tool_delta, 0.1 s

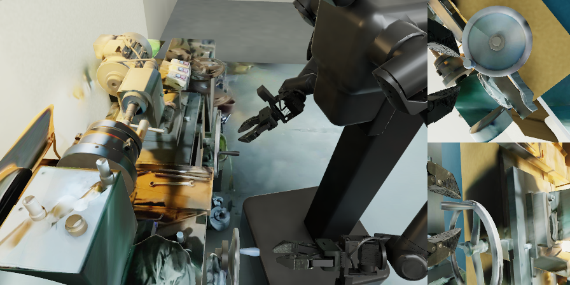R 119 779 871, -75 66 -2, 5 9 99, 53. L 183 756 363, -100 3 2, -3 -61 -79, 52. Camera 790, 1 68 73, 100 -2 0

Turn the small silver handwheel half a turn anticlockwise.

R500500500500500500501 L499499492501500500501
